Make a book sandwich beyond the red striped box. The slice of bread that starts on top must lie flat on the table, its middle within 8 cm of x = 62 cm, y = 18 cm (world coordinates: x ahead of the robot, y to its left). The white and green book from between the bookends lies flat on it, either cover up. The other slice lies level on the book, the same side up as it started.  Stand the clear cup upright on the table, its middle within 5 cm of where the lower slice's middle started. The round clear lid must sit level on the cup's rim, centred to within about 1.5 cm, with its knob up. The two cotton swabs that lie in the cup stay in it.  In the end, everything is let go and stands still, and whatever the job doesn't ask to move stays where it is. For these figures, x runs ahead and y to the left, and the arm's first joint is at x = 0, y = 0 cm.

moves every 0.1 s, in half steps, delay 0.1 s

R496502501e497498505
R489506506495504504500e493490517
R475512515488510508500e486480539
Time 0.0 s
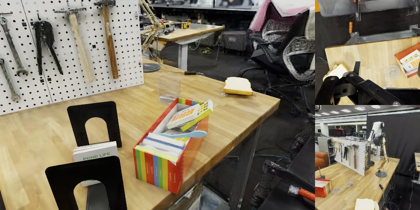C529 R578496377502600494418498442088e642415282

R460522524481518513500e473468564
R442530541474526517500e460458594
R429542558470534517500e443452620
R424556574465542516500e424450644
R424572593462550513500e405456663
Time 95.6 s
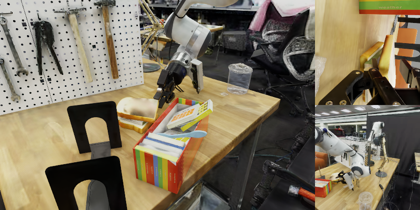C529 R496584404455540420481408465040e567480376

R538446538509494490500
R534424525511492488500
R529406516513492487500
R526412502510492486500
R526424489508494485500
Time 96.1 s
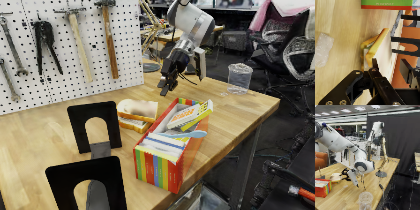C529 R499576413456547424480412457040e569476377

R525452479502494487500
R525474475500496487500
R525488475498496488500
R524494477496498489500
R523494480499498490500
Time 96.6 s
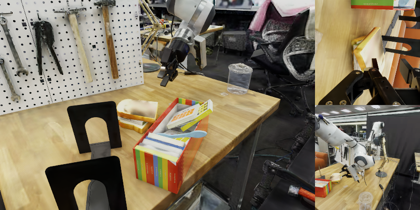C529 R500569414457550424479413455040e568469375

R521492482499496490500
R516488486499496492500
R509488489500498494500
R504490492
R503496497
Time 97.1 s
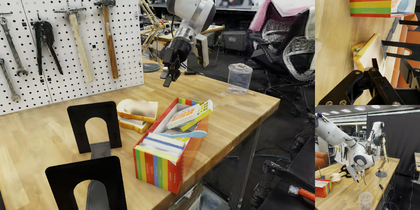C529 R502568412461551424476414454040e568466373

hold
R501504502
R501504502
R499504503
R497502503
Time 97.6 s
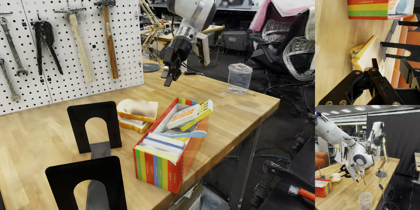C529 R503568411461552424475414455040e568465373

R497502505
R497502505
R497502503
R497502505
R497502505
R497502505
R497502505
R497502505
R497502503
R499504503
R498504501
R498504501
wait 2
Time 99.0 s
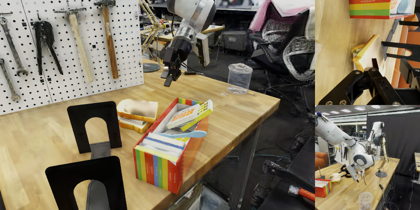C529 R503568412461552424475414454040e568466373

done
